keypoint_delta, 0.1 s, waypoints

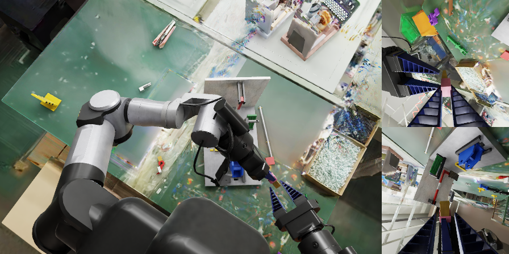R 246 882 78, -31 48 82, -79 34 -50, 33. L 228 875 105, 61 66 -44, -18 66 73, 16. Camera 1130, 0 96 28, 100 0 0

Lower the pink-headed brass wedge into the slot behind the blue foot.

R499503505504499502497501498 L500500499503489489498510512
